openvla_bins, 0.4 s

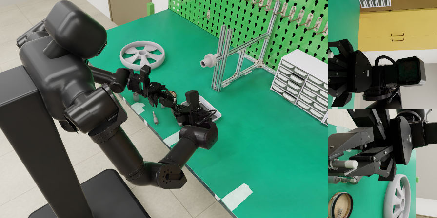R 53 -2 1314, -56 -29 78, 81 -41 42, 21. L 46 -30 1296, 82 41 -40, -58 58 -58, 12. Camera 1059, 0 -71 -71

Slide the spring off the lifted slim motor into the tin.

128 131 131 128 128 128 0 128 123 123 129 128 128 0
